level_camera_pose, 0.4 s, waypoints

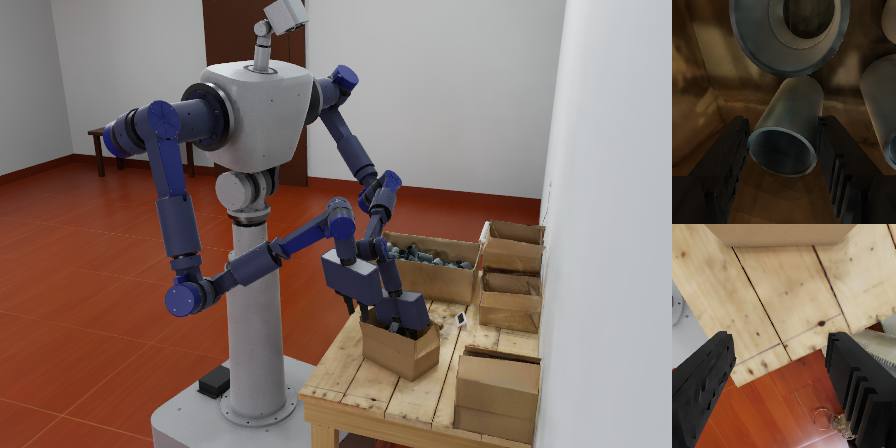R 53 684 1260, 17 97 16, 69 0 -73, 39. L 197 840 1381, 29 96 -3, -68 23 70, 29. Base. Head 17 63. Camera 893, 0 34 94, 100 0 0
R513671565517597516569500427039 L549710595529596497432523570029 B500500500 E500500

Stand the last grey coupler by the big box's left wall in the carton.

R513671565517597516569500427040 L549710595530595496432524570042 E499500
